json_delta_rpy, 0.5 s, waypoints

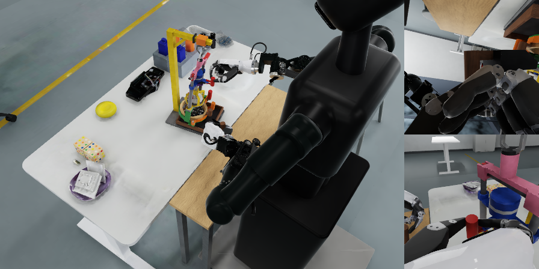R 448 -5 254, 24 95 -22, 97 -24 0, 15, tips -15 126 190, -16 169 200, -26 128 150, -48 134 143, -69 139 137. L 317 87 164, 19 -95 -24, 95 24 -20, 19, tips 57 136 191, 60 178 200, 60 135 146, 80 139 136, 101 145 128. Camera -145 775 1143, 40 -48 -78, -77 -64 0

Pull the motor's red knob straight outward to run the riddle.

{"right": {"position": {"x": 9.0, "y": 1.6, "z": -0.6}, "rotation": {"roll": 0.1, "pitch": 0.1, "yaw": -0.1}, "grip": 0.00, "thumb": {"thumb_x": 0.0, "thumb_y": -0.1, "thumb_z": 0.0}}, "left": {"position": {"x": 0.0, "y": -0.3, "z": 0.3}, "rotation": {"roll": 0.1, "pitch": 0.0, "yaw": 0.0}, "grip": 0.00, "thumb": {"thumb_x": 0.0, "thumb_y": -0.4, "thumb_z": 0.1}, "index": {"index_x": 0.0, "index_y": -0.8, "index_z": -0.2}}}
